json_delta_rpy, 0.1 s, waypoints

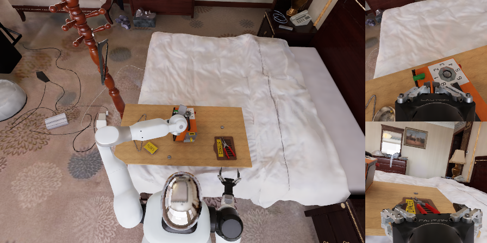R 345 -299 211, 99 -12 -9, -10 -98 16, 101. L 643 54 353, 71 1 -71, -16 -97 -17, 6. Camera -92 1 1411, 54 3 -84, 8 -100 2

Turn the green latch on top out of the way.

{"left": {"position": {"x": 24.3, "y": 37.8, "z": -5.1}, "rotation": {"roll": -0.2, "pitch": 3.0, "yaw": -7.3}, "grip": 0.00}}
